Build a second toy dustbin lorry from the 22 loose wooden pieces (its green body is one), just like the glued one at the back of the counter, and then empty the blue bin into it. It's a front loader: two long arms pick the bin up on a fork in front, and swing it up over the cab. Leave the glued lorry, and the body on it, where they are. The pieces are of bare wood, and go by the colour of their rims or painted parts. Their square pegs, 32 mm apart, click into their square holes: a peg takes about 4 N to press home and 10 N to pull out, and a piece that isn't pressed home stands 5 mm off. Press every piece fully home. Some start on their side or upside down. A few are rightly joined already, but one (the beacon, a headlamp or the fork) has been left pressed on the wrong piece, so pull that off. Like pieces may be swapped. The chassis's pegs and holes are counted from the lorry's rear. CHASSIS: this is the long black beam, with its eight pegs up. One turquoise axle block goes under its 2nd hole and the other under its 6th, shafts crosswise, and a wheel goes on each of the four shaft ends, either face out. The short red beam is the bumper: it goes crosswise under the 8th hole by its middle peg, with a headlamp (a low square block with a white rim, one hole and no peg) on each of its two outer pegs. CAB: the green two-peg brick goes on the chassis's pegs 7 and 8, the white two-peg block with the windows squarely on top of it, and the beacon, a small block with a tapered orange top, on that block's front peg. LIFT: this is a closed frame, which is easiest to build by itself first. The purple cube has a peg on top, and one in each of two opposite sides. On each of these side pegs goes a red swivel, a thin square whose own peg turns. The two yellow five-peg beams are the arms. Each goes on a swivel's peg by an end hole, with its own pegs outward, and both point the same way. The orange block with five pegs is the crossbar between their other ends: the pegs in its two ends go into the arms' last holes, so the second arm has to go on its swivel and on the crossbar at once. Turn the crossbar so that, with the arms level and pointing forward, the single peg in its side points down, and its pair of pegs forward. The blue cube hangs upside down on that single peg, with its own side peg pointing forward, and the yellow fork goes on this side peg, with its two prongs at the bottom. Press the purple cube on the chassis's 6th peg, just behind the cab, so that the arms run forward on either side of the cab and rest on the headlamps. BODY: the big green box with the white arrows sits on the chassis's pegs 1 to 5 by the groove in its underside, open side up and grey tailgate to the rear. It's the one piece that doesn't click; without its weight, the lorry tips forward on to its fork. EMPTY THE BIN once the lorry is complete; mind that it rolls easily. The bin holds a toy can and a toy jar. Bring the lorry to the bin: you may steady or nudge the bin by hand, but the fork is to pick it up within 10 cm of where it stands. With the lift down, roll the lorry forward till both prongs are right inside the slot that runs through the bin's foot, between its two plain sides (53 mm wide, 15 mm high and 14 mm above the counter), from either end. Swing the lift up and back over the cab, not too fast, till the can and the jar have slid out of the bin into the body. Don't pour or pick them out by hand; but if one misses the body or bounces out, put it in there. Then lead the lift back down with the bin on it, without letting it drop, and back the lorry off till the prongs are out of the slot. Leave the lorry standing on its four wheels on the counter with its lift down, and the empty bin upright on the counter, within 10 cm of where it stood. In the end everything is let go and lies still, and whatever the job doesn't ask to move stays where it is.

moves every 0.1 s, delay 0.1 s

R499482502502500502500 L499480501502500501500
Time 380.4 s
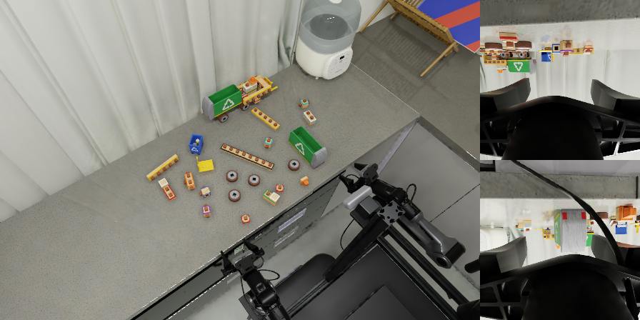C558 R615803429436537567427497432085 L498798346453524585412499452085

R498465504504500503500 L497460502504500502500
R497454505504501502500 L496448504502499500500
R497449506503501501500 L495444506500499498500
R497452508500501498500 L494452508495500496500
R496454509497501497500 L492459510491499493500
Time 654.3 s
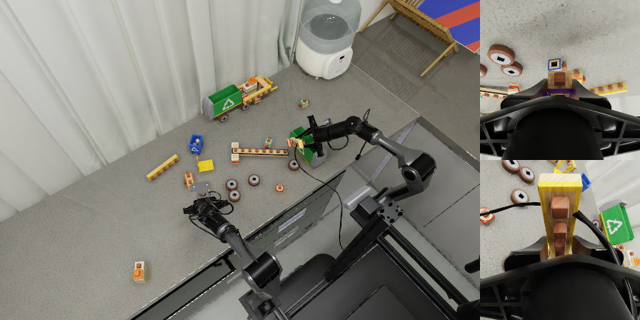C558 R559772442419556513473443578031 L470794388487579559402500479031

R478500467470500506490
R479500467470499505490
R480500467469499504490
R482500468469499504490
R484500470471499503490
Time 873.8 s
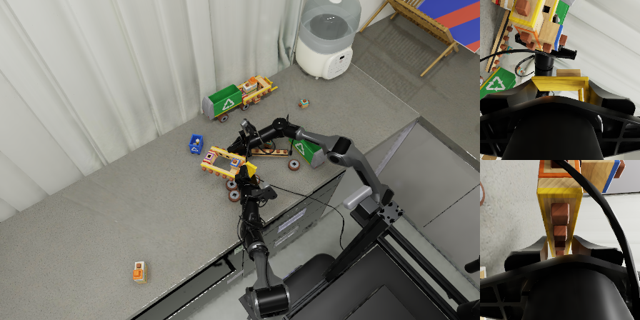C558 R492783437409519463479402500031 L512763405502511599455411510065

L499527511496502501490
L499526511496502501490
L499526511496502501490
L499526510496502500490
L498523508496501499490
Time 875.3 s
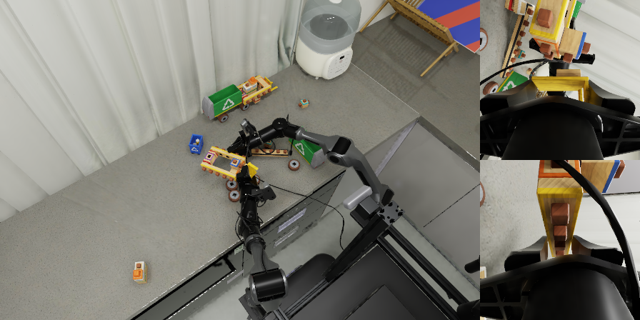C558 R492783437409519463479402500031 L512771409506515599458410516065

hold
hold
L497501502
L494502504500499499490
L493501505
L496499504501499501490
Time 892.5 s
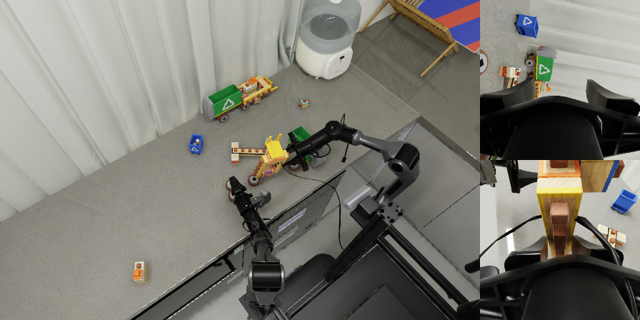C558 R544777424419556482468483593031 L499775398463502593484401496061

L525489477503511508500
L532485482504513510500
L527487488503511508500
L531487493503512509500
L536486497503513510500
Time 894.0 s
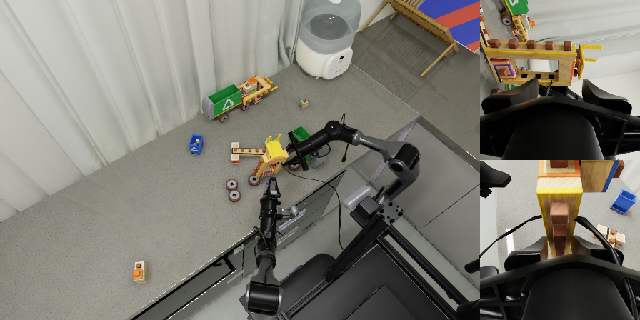C558 R544777424419556482468483593031 L533764398513490599515402488060

L503492515503503501500
L502491513503502500500
L501489511503501499500
L500488511504501499500
L499488511504501499500
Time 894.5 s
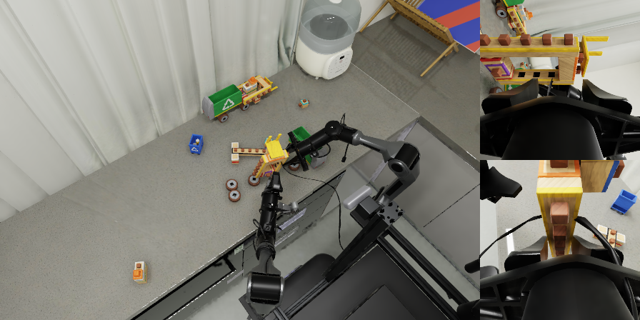C558 R544777424419556482468483593031 L535764402518491598518402488060

L499489510504501499500
L498488507504500498500
L497488504504499498500
L496488502504498497500
L496488502504498497500
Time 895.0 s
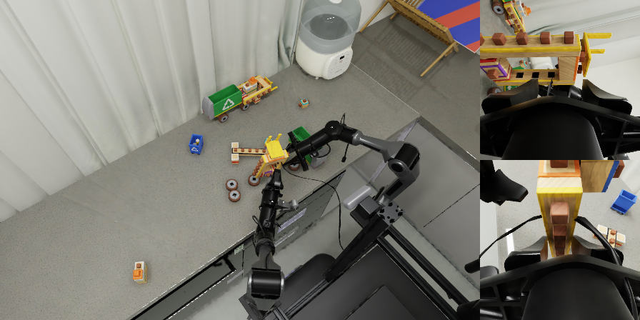C558 R544777424419556482468483593031 L536764404520492598519403488060

L496488502504498497500
L496489502504498497500
L496490502503498497500
L497494501502498498500
L498497501
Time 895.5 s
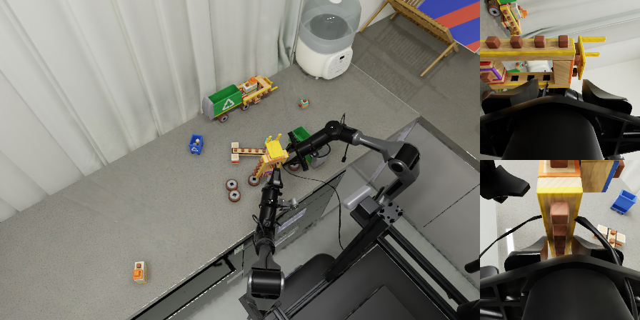C558 R544777424419556482468483593031 L535762405519488598517403485060

hold
hold
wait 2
L502499506
L503498513
L503498516
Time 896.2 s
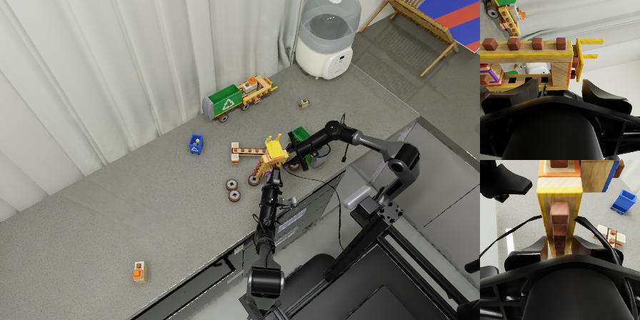C558 R544777424419556482468483593031 L536761407518487598517403484060

L503499515
L502500510
L501500508
L501500507
L501500508
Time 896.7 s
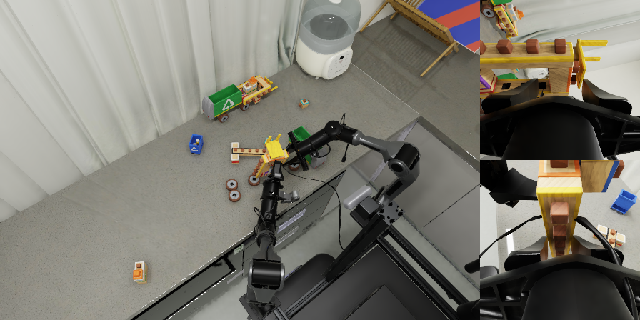C558 R544777424419556482468483593031 L536760412518487597517403483060

L501500508
L502500508
L501501506
L501501504
L500502502
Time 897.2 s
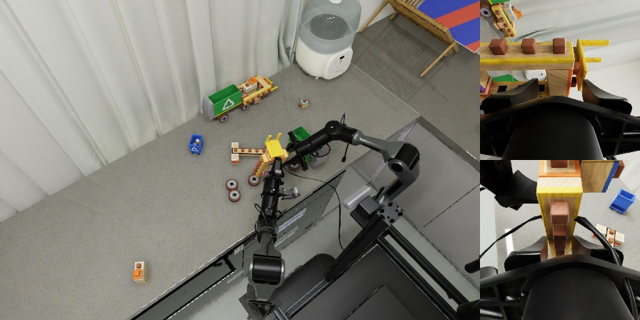C558 R543777425418555484469483594031 L537759415518486597517403483060

hold
hold
hold
L499501500499500500460
L499501500499500500460
L499500499499500500460
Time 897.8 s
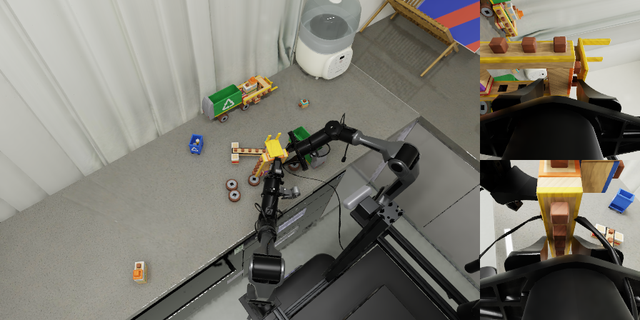C558 R543777425419556483469482593031 L537760415518488598517403484031

L499499499500500500470
L499500499500500500470
L499500499500500500470
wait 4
R500500500500500501528
R500500500500500501528
R500500500500500500522
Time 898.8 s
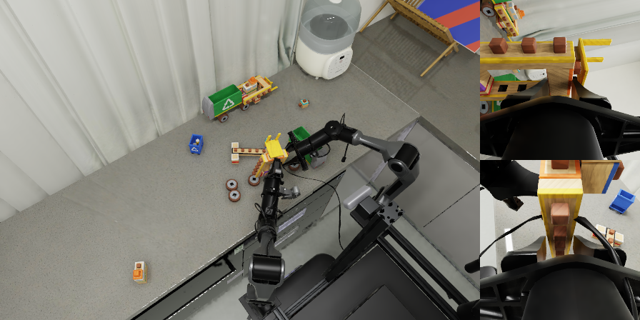C558 R543776424418555483468482593053 L537761415518490598517402487031

R501502501 L501495499
R501502501 L502493499503500500490
R501502501 L502493499
R501502501 L502493499
R501502502 L501494500
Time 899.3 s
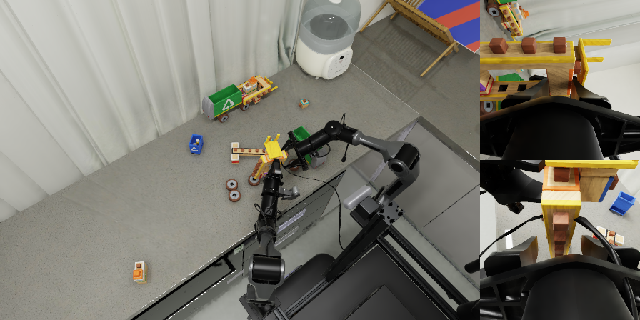C558 R543776424418555483468482593057 L537762415518490598517402487031

R500502501 L500495500
R500501501 L500496500
L500497500
L499498501
L499498501
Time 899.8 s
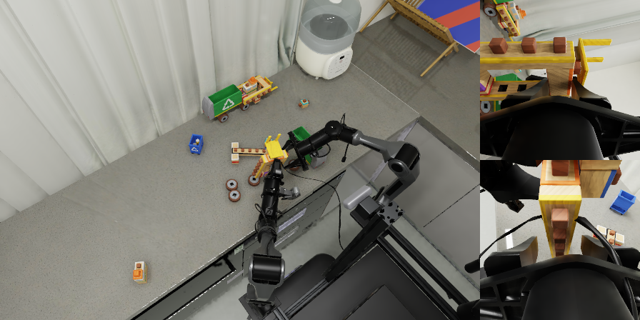C558 R543776424418555483468483593057 L537761415518489598517403486031

hold
hold
hold
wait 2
R510495502 L488496495496499494490
R520490504 L477492490492497487490
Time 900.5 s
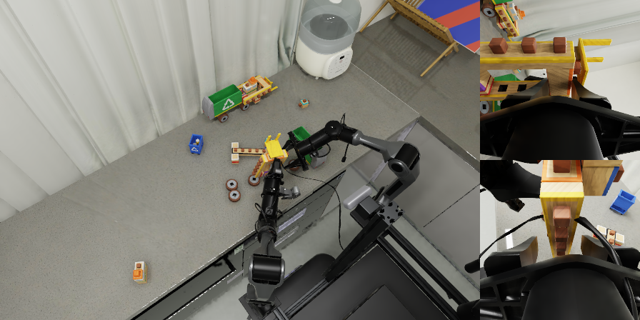C558 R545775425418555483469482593057 L535759414517489598514402486031

R527486506502500499500 L467497486489494484490
R530485505503499499500 L462506484487492485490
R522491503 L471513488488494489490
R519495504507498499500 L470519488487493489490
R518498506513497499500 L467522487487492488490
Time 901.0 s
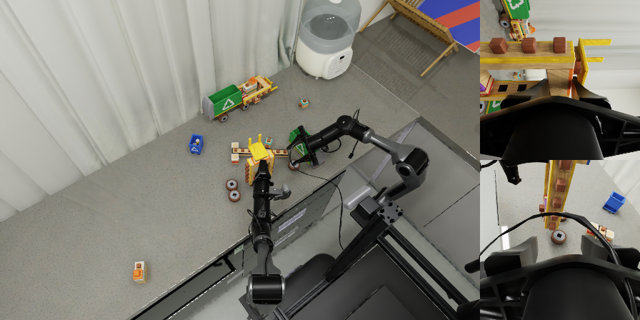C558 R553769427418556486468477592057 L523756409505496600497400496031

R515500506513498499500 L472521489488493490490
R517502509515498499500 L470522488488492490490
R520503511517498498500 L467523487488490489490
R517504512515499498500 L472522488489492490490
R518504514516499498500 L470524488489491489490
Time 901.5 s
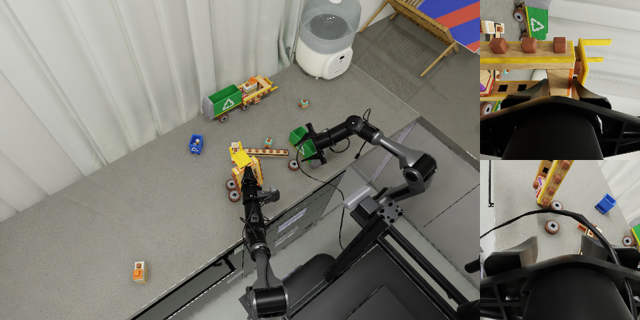C558 R561767428419558494464458583057 L509759403492507599482402505031

R520505517518500497500 L467525487489489488490
R517505516515500497500 L473523489490491490490
R519505519516500497500 L471525488490490489490
R521506521519501496500 L467526486490488487490
R517507518516501496500 L473524489491490490490
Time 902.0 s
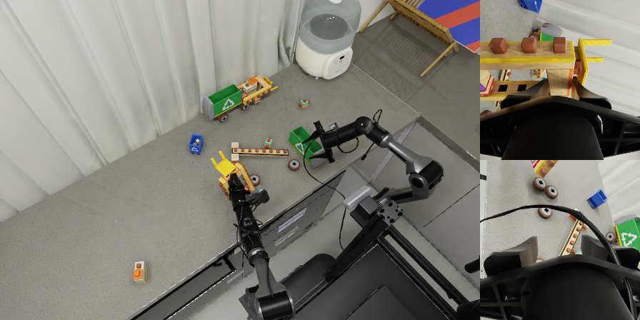C558 R569767432421561505460442571057 L497764398479517596467406509031

R519507520517501495500 L472524488490489489490
R523507524519501494500 L468524487490488487490
R518506522516501495500 L474520490492490488490
R520506524517501494500 L471519489493488487490
R523507526519502492500 L468520488492487487490
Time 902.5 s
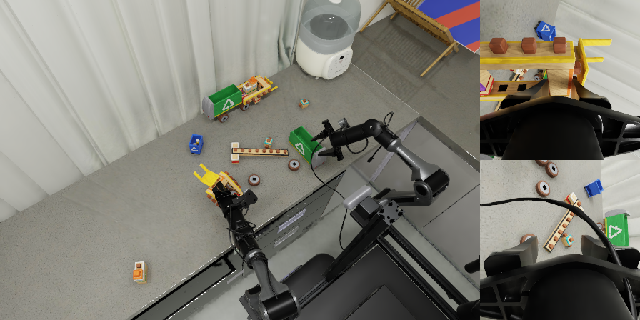C558 R577767436424563516455431557057 L485769392467528590452413510031

R519507523515502493500 L474518490493490490490
R521507525517502492500 L472521489492488488490
R525507528519501490500 L468525488491487486490
R530507531522501488500 L463528486490485484490
R533507533523501486500 L461530485491483482490
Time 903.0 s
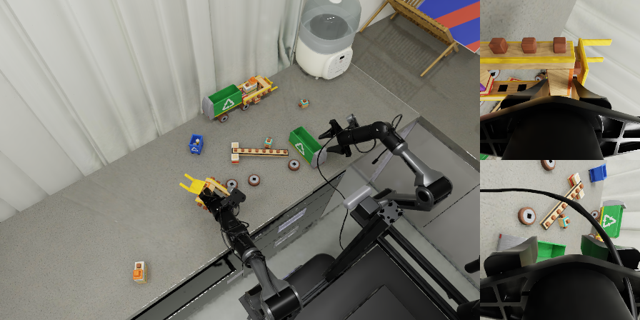C558 R587768441430565529446425539057 L472772387456538581439421504031

R534507534523501484500 L462530484491483481490
R534507534522500483500 L463530483492482481490
R535507535522500482500 L463530483492482481490
R535507535521500481500 L463530482492481481490
R536506535520499480500 L464530481491482482490
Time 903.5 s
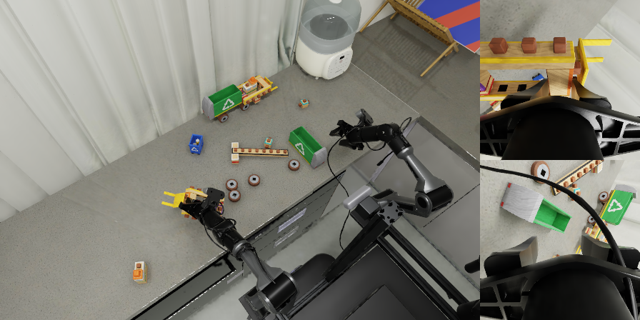C558 R600769449443569545431430518057 L457779380448554566423437490031

R536506535519499479500 L465530480491482482490
R536505534518498478500 L466531479491482482490
R536505534517497477500 L468531479492482481490
R536504534516497476500 L470532478492482481490
R534504533515496476500 L474531479492482482490
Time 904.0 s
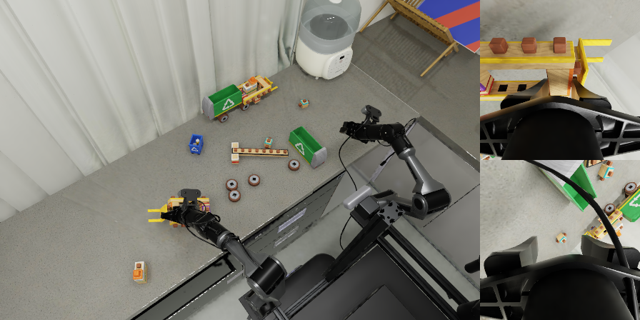C558 R614771457459572556413451499057 L440787374447569548416455471031

R525504528511498482500 L485525483493487485490
R523504528510497482500 L490525484493488485490
R523505528509497482500 L492525484492489486490
R522505528508497482500 L494524484492489486490
R520504527508496483500 L499520486493492489490
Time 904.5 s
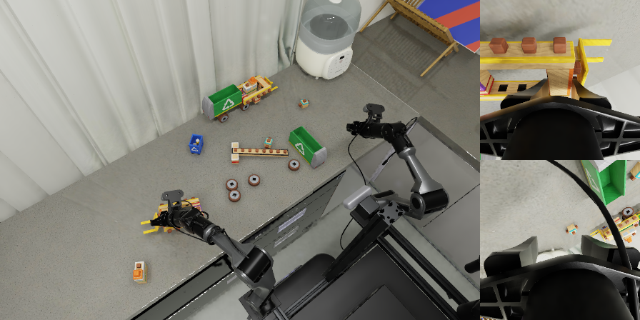C558 R620772460469574560406468491057 L434793372451578539415467459031

R518503525508496484500 L503514487493495493490
R516501524508496486500 L505511488494498495490
R515501524507497486500 L506510488494499496490
R513502522506498488500 L506510488494499496490
R513502522507495486500 L506510488493499496490
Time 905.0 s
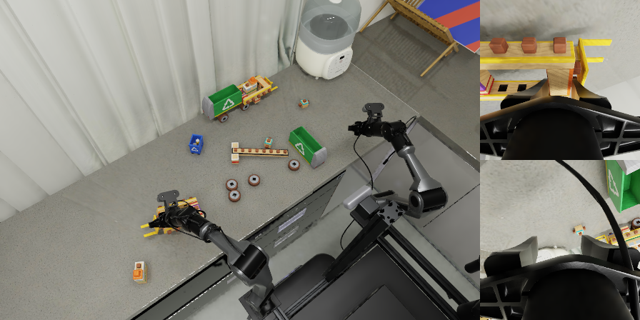C558 R625773463476576561403483483057 L434794371452580536415469456031

R513501523508492483500 L505509489494499497490
R512501522508493483500 L504506492496500498490
R510501520506496487500 L503504496
R507501519505498492500 L502503497
R504502518504499494500 L502502498
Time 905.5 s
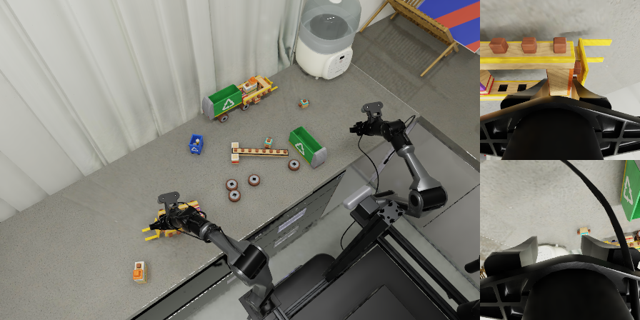C558 R627773464481576562403494477057 L435796369454582533415469457031

R504501517504499495500 L501501499
R503501517504499495500
R503500514504499496500
R502498510504499498500
R501498505
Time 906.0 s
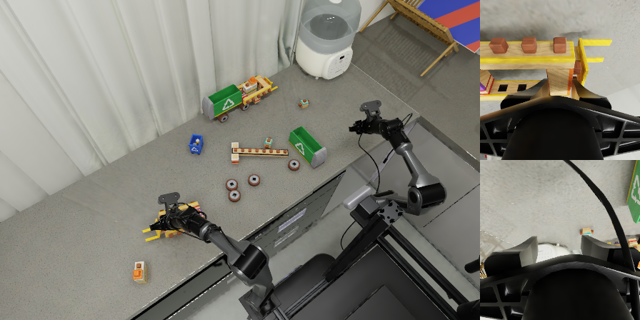C558 R628773468483575564403499476057 L435796369454583533415469458031

hold
hold
hold
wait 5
L500505499
L500508499
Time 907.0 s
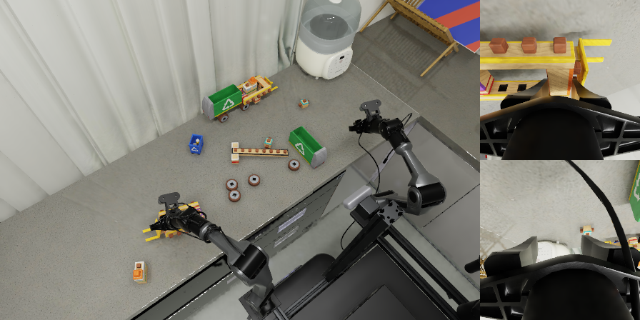C558 R628773469483574565403499475057 L435797368454583533415469458031

L500510500
L499508502
L498508502
L497509502
L497510502
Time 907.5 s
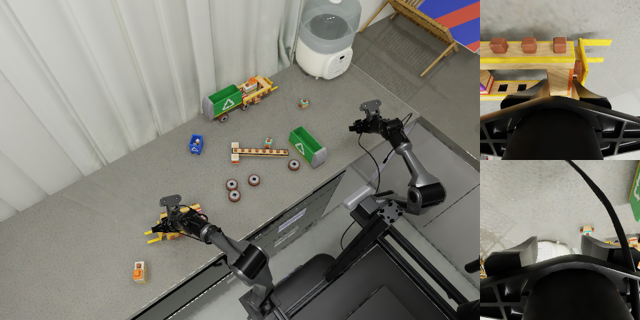C558 R628773469483574565403499475057 L436800368455583532414470458031

L497507502
L497505502
L497504502
L497503502
L497503502
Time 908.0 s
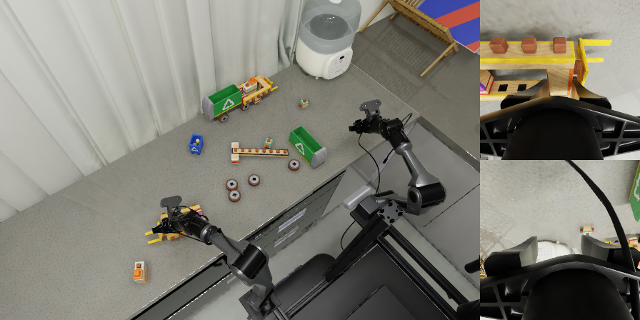C558 R628773469483574565403499475057 L436801368454583533415469458031

L498503502
L499502501
hold
hold
hold
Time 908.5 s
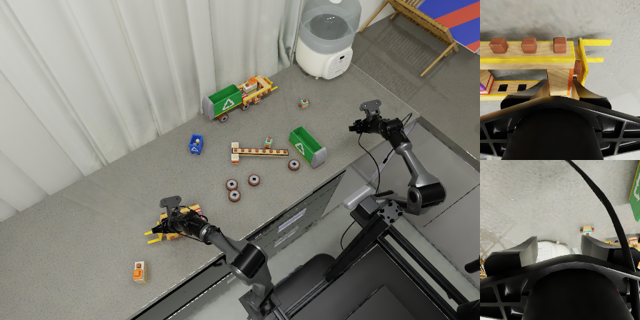C558 R628773469483574565403499475057 L435802368454582533415469458031

hold
L500500500499500499514
L500500500499500499511
L500499500499500500508
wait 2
L501501500
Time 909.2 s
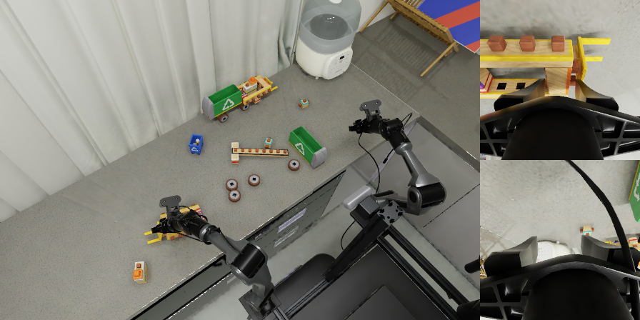C558 R628773469483574565403499475057 L435801368453582533415469457041

L502501500
L502502500
L501502500
L501502499
hold
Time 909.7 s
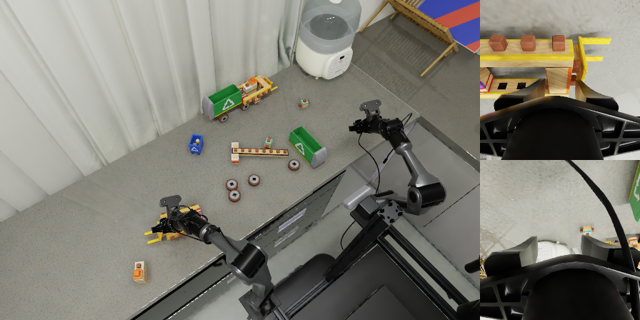C558 R628773469483574565403499475057 L435802368454583532415469458041

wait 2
R489497499499493499484 L504491497
R477494498499485498484 L508482494500500499500
R465495497499481498491 L510472492500499499500
R457500497498480498500 L510465492502498500500
R458504497498483499500 L509468494502498500500
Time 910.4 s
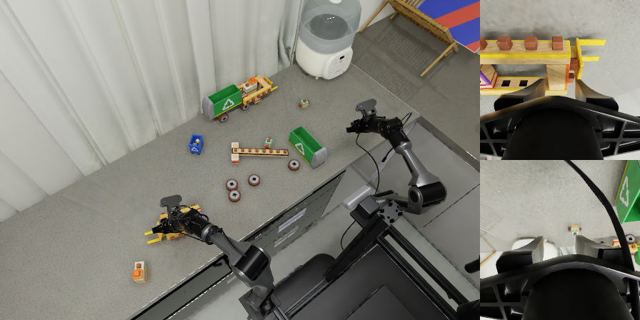C558 R619772468473574561409501459041 L437795366454583531415469457041

R458506498498484499500 L510473489504494499500
R456506498499485499500 L512476484506491499500
R454505499499485500500 L513477480508488498500
R466502500500489500500 L509485484506490498500
R466503500500489500500 L509490481506490498500
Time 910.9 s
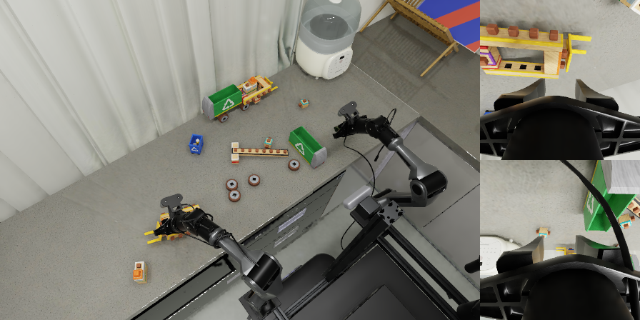C558 R603776466463577552420502440041 L441784360450581531421472446041

R462504499500488500500 L510493477506489498500
R455506498500486500500 L511491473507487497500
R464503498500489501500 L508494479505490498500
R464503498500489501500 L507495479505490498500
R461504498500488501500 L508496477506489497500
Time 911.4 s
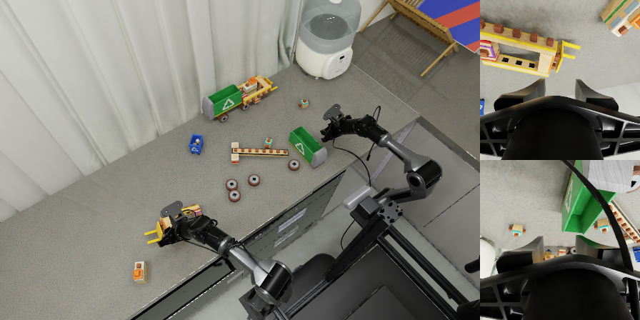C558 R590779465456578545430502429041 L445778352446578530429477433041

R456505497500487501500 L510495473506487497500
R465503497500490501500 L508498480505490497500
R465502496500489501500 L507499481505490497500
R461503496500488501500 L507500478506489497500
R455504495500486501500 L509499475507488497500
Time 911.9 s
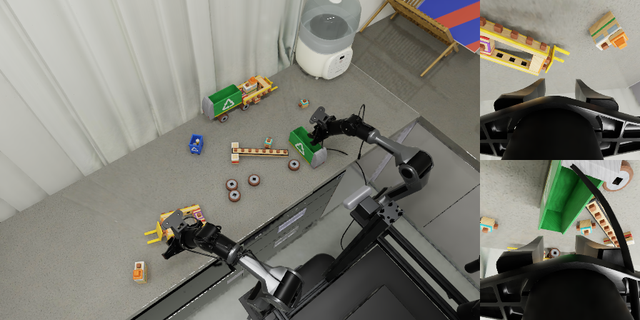C558 R575784465451579536443502418041 L448774342442577528440483421041

R465501496501490501500 L506501481505491497500
R465501495501489502500 L506501482505490497500
R462502495500488502500 L506501480506489497500
R458502495500487502500 L507501477507487496500
R456503493500486502500 L506502479507487496500
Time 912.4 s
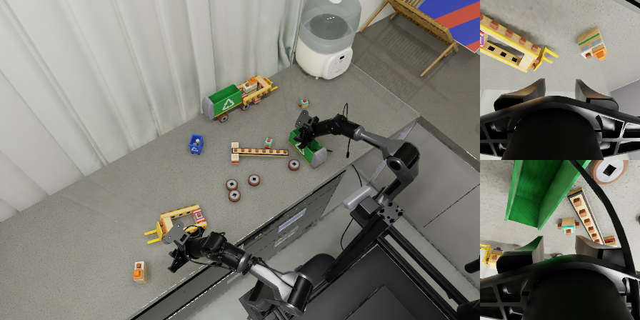C558 R559790464446580526459502409041 L452770332437574524455491411041

R456503492500485502500 L505503483507487496500
R455503492500485502500 L504504486507487496500
R467497493500489502500 L502506491505491497500
R468497492500489502500 L499508496503495497500
R468497491499488502500 L497509500501498497500
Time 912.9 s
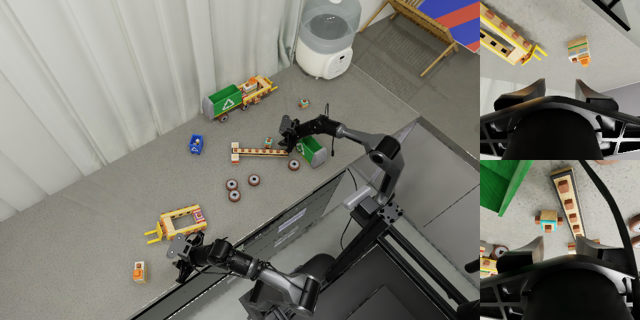C558 R545796463444581517474502403041 L455768327435573521468499405041

R468498489499487502500 L497509501
R472497488498488502500 L497509501
R482492489498492502500 L497509501
R486490489498492502500 L497508502
R488489489498492502500 L497506502
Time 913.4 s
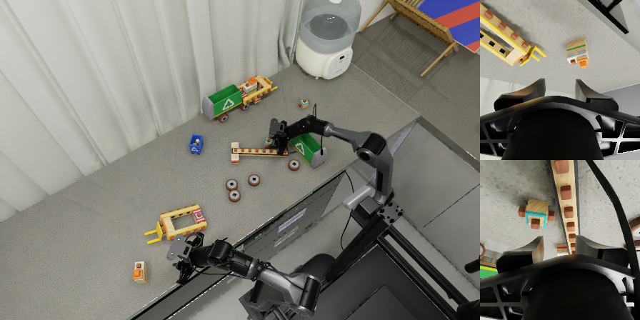C558 R536802463443582509487502401041 L455770326436574521469499405041

R488490488499491503500 L497504502
R489489488498492503500 L498501501
R490487489498493503500
R490486489498493503500
R491486489498494502500
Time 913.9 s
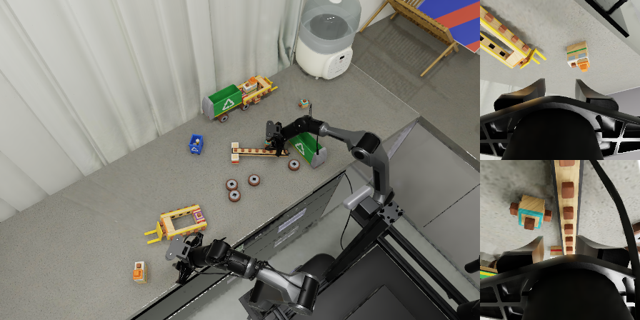C558 R532805462443582503497502400041 L454771327437575521469500405041

R491486489498494502500
R493483488498495503500
R495481488498496503500
R496479488498497503500
R497479488497498503500
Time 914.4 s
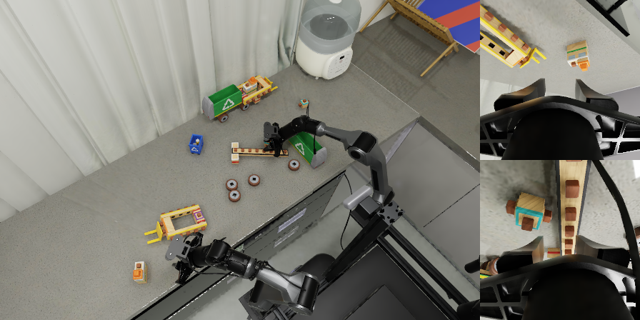C558 R530807463443582502500502400041 L454771327437575521469500405041

R497479488497498503500
R498479488497498503500
R498481490498499503500
R498484493500499503500
R499489496
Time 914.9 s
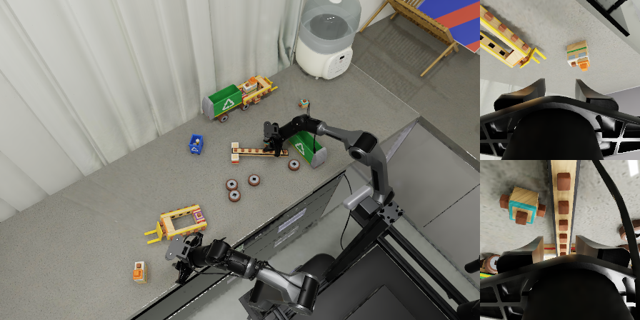C558 R530803460442581499501500400041 L454771327437575521469500405041

R499495498
hold
hold
hold
R496512500
R492522501
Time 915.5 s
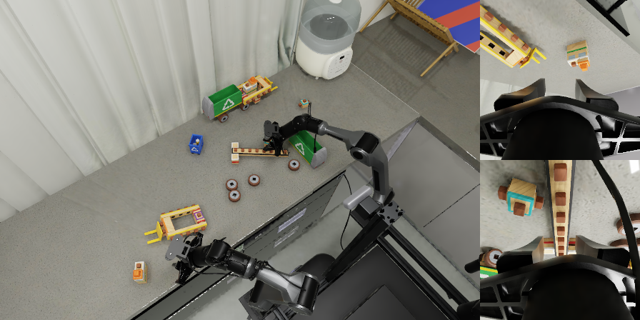C558 R529802459441581499502500400041 L454771327437575521469500405041

R493522501
R493527502
R495527502
R495525502
R496524502
